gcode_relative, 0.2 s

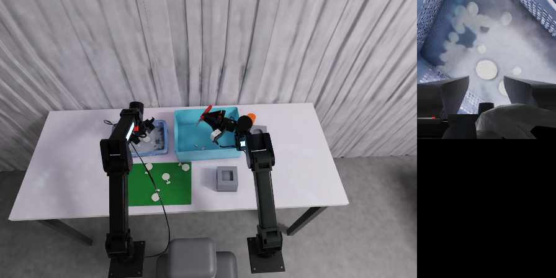R 545 -43 205, 30 94 14, 8 12 -99, 26. L 558 259 40, 24 0 -97, -69 70 -17, 51. Camera -165 -30 1096, 55 -3 -83, -3 -100 1

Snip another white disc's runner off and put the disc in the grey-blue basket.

T1 G91 G1 X0.0 Y0.0 Z0.0 A0.0 B0.0 C0.0 S24.9
T2 G91 G1 X-10.5 Y-1.3 Z32.1 A1.5 B0.6 C-5.9 S52.3
